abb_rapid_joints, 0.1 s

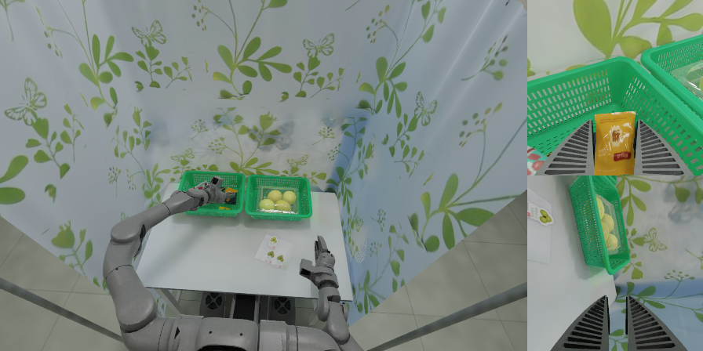R joints -148 -53 17 -159 -38 -47 10, 440 -305 194, 93 -2 -37, 36 -18 91, 25. L joints 7 44 99 -75 -90 22 6, 766 141 72, 66 -33 -68, -44 -90 1, 60. Camera -103 -61 1245, 65 1 -76, 6 -100 3
T_ROB_R: MoveAbsJ [-148.5,-53.3,16.9,-159.2,-37.7,-47.5,9.6], vmax, fine, tool0;
T_ROB_R: g_MoveTo 24.8;
T_ROB_L: MoveAbsJ [7.3,44.3,99.3,-75.2,-90.0,22.5,6.2], vmax, fine, tool0;
T_ROB_L: g_MoveTo 60.3;

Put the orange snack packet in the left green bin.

T_ROB_R: g_MoveTo 26.3;
T_ROB_L: MoveAbsJ [6.5,45.5,99.2,-77.3,-90.4,23.3,6.9], vmax, fine, tool0;
T_ROB_L: g_MoveTo 69.2;
